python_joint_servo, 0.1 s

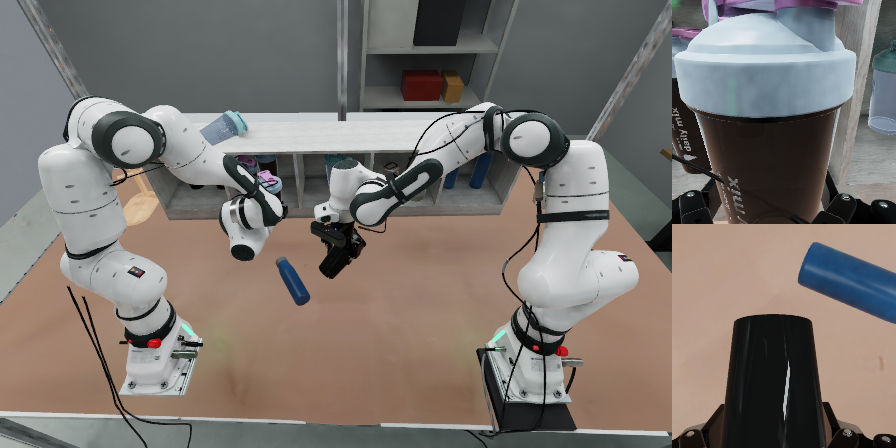R joints 13 35 51 -115 -26 134 -69, 262 9 111, -15 7 -99, 56 83 -2, 77. L joints -21 12 -21 -151 137 116 -164, 495 271 153, 96 -6 -28, -6 -100 0, 77. Camera -441 -3 967, 71 2 -70, 2 -100 -1
right.servo_j([0.220, 0.612, 0.886, -2.000, -0.448, 2.335, -1.200])
right.gripper.move(0.077)
left.servo_j([-0.367, 0.214, -0.358, -2.640, 2.398, 2.031, -2.869])
left.gripper.move(0.077)

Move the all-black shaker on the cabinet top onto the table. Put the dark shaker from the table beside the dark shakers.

right.servo_j([0.245, 0.629, 0.863, -2.008, -0.498, 2.360, -1.220])
right.gripper.move(0.037)
left.servo_j([-0.358, 0.236, -0.359, -2.635, 2.413, 1.980, -2.879])
left.gripper.move(0.038)
